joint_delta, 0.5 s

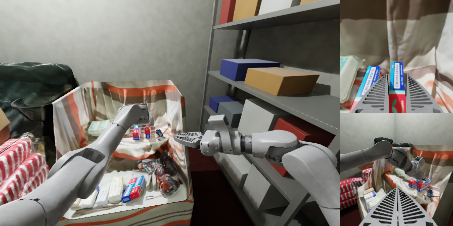R joints -50 -31 3 -136 28 -50 45, 493 2 218, 46 85 -26, 88 -48 0, 0. L joints 2 10 24 -64 -47 49 34, 844 182 70, 78 6 -62, 9 -100 1, 46. Base. Camera 38 27 566, 89 0 -46, 1 -100 0

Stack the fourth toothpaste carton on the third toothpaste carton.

L554495410289418655655501 B500500500
